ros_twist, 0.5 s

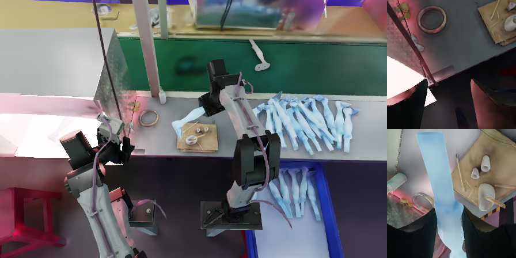R 359 -88 151, 34 6 -94, -83 -44 -33, 31. L 194 189 175, 80 -35 -48, -40 -91 0, 56. Camera -128 -36 885, 48 -1 -88, 2 -100 2

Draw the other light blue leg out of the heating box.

right_twist: {linear: {x: 0.035, y: -0.246, z: -0.003}, angular: {x: 0.09, y: -0.21, z: -0.33}}
right_gripper: {position: 0.000}
left_twist: {linear: {x: 0.039, y: 0.232, z: -0.088}, angular: {x: -0.17, y: -0.44, z: 0.25}}
left_gripper: {position: 0.056}
